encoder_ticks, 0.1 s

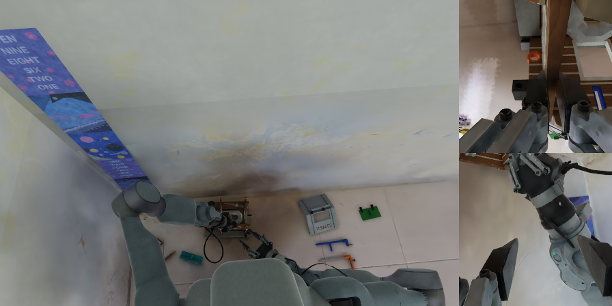R joints -59 22 -52 128 -147 -15 -31, 250 -37 316, 67 64 -37, -64 75 14, 55. L joints -19 -70 117 -90 114 -1 -4, 335 -8 121, -3 -50 -86, 100 -6 0, 8. Camera 64 36 1572, 41 -3 -91, -8 -100 -1
1377,2300,1461,3502,370,1874,1692,55,1829,1251,3382,1024,3344,2039,2003,8

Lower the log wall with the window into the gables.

1377,2300,1461,3502,370,1874,1692,56,1829,1251,3382,1025,3344,2040,2002,0
